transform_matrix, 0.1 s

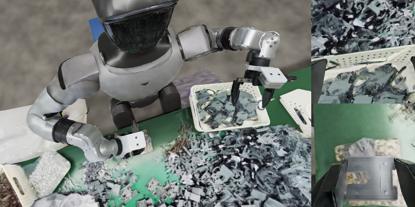R 161 -72 51, 2 57 -82, 100 -8 -3, 44. L 169 271 175, 74 -33 -58, -38 -93 4, 81. Camera 211 -34 668, -26 9 -96, 32 95 0
right matrix: 0.087 0.996 0.023 0.161 0.814 -0.084 0.574 -0.072 0.574 -0.031 -0.818 0.051; gripper: 0.044
left matrix: 0.552 -0.377 0.743 0.169 -0.191 -0.925 -0.327 0.271 0.811 0.038 -0.583 0.175; gripper: 0.081

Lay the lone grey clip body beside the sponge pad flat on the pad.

right matrix: 0.078 0.997 0.027 0.164 0.817 -0.079 0.572 -0.068 0.572 -0.023 -0.820 0.039; gripper: 0.000
left matrix: 0.552 -0.377 0.744 0.169 -0.192 -0.925 -0.327 0.271 0.812 0.038 -0.583 0.175
